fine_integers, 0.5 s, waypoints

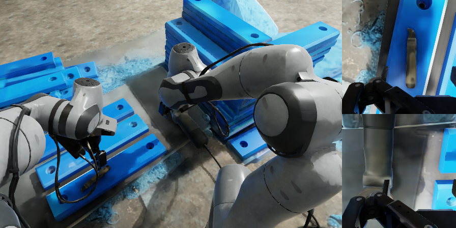R 473 -364 166, 11 3 -99, -12 99 1, 87. L 423 17 152, -9 26 -96, 94 33 0, 88. Camera -110 -20 939, 57 -32 -76, -49 -87 0
47266,-36377,16600,-1761,30232,299,8674,42297,1714,15200,-16770,-23749,-2296,8760

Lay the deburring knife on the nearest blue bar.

done
